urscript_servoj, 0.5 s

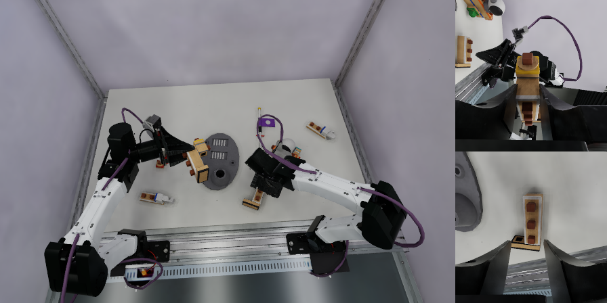R joints 48 72 49 -49 18 72, 184 -131 88, 41 1 -91, -41 -89 -20, 52. L joints -10 60 44 0 60 -76, 234 102 289, 33 -93 -14, 6 -12 99, 31. Camera -179 4 974, 50 -2 -86, -6 -100 -1
servoj([0.8303, 1.2608, 0.8493, -0.8514, 0.3171, 1.2550]) # right
rq_move(115) # right
servoj([-0.1720, 1.0548, 0.7741, -0.0028, 1.0478, -1.3346]) # left
rq_move(171) # left

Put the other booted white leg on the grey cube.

servoj([0.7529, 1.4360, 0.9794, -0.9596, 0.2485, 1.1593]) # right
rq_move(255) # left
